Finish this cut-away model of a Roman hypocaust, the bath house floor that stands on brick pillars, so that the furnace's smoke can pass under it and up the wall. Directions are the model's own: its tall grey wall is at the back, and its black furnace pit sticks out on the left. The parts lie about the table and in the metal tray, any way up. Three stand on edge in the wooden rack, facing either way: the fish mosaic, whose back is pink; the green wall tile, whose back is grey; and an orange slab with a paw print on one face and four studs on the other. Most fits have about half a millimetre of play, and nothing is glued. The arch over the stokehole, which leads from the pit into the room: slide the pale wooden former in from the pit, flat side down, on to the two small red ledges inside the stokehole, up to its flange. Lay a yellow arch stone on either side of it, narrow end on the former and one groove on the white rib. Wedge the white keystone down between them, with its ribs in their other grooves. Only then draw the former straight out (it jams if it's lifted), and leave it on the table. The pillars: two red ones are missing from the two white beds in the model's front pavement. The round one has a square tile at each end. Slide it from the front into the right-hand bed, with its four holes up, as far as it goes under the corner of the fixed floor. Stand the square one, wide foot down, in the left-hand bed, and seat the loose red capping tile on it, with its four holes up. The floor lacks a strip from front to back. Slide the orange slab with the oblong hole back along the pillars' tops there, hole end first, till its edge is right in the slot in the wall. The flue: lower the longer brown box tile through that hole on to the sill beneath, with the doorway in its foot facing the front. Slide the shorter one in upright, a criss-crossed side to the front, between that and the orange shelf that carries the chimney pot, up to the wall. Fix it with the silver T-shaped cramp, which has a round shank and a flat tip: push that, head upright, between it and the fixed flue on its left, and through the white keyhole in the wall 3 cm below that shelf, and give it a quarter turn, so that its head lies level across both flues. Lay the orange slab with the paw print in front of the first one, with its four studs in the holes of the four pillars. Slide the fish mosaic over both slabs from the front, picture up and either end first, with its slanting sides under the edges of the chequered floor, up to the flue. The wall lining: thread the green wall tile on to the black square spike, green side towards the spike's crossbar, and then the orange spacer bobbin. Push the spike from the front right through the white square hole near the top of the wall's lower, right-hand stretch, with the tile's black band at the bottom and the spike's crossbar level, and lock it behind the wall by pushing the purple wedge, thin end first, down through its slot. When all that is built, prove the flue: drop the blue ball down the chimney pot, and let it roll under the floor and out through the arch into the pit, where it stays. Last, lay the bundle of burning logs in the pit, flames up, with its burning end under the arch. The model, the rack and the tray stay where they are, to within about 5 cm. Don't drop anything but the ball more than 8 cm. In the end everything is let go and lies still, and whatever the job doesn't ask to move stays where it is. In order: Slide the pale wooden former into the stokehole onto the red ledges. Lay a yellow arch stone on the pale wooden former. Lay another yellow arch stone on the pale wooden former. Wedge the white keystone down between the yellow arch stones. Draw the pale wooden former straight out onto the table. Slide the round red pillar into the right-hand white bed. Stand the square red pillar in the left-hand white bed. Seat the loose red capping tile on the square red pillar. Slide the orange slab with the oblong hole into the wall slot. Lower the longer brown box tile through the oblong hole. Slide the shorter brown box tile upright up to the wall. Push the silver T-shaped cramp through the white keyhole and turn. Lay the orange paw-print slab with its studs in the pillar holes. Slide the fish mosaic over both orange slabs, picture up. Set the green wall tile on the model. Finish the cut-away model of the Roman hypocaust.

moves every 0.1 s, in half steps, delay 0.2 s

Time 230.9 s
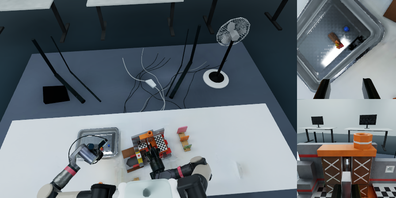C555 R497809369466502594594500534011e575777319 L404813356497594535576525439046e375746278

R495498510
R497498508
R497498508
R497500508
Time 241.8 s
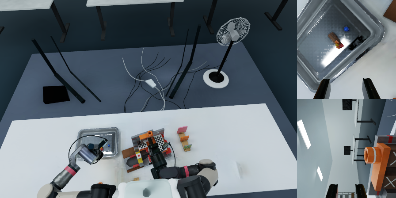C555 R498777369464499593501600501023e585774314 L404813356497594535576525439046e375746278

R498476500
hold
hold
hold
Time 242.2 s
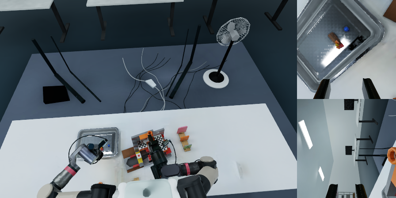C555 R498769369463498593500600502023e586772317 L404813356497594535576525439046e375746278

R502500504500500498500e500500500
R507510515498504494500e500500502
R518522531497510488500e498500502
R529534546493516481500e498500504
R540542559490520475500e498498504
R553548568488522471500e498498506
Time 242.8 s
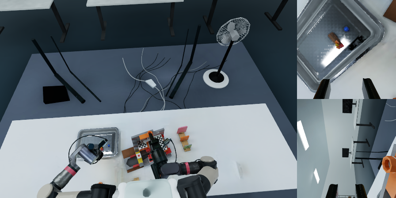C555 R502774374470504595509600498023e586772317 L404813356497594535576525439046e375746278

R567552575484526469500e500496506
R583558580478530466500e498496506
R593560579474530468500e498498506
R603562571470532470500e498496506
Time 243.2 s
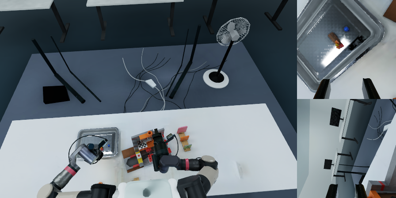C555 R515786389490522597531593482023e586771318 L404813356497594535576525439046e375746278

R614568562464532471500e500496506
R617566550458530475500e500496506
R620564536453528481500e500496506
R615564520451526487500e502496504
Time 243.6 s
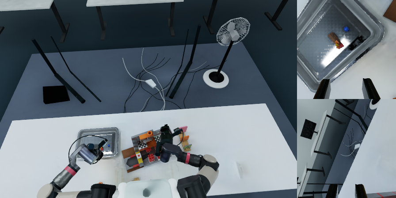C555 R538800402518546587543576451023e585770319 L404813356497594535576525439046e375746278

R608562506450524495500e502496504
R593560492450520502500e502496504
R579554483449516508500e502496504
R564550474453512515500e502496504
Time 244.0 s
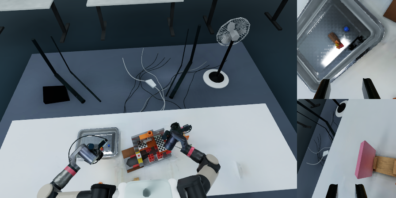C555 R560814403533572561537549421023e586769320 L404813356497594535576525439046e375746278

R546540471456510521500e502496502
R532534468460506525500e502496502
R518526471466504530500e504496502
R510518473472502530500e504496500
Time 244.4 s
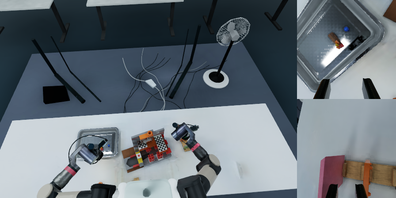C555 R571823397525592531527524407023e586768321 L404813356497594535576525439046e375746278

R502512478478500529500e502498500
R497506482484500525500e502498500
R495504486488500521500e502500500
R495502490491500517500e500500500
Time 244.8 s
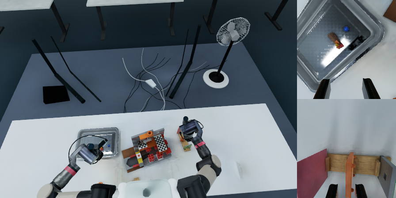C555 R572826392506599515524513404023e587767321 L404813356497594535576525439046e375746278

R496502494495502510500e500500500
Re500500500
hold
hold
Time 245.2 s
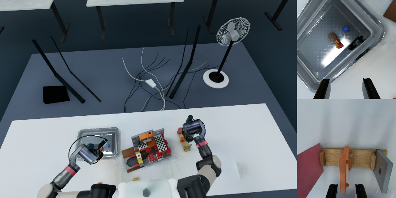C555 R571826390498599510523511403023e587767321 L404813356497594535576525439046e375746278

hold
hold
R500508502500500502516
R500516502500500500516
R500520502500500500509
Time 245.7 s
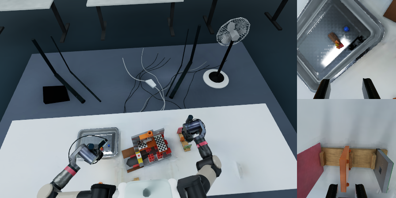C555 R571827391498599511523511403030e587767321 L404813356497594535576525439046e375746278

R498518502
R500518502
R500520502
R498520502
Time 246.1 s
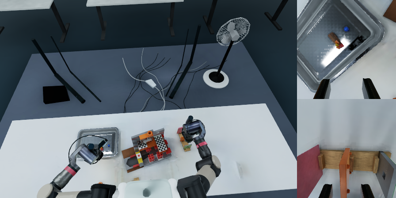C555 R571830391498599511522511403038e586768321 L404813356497594535576525439046e375746278

R498518504
R498518504
R498518504
R496516502
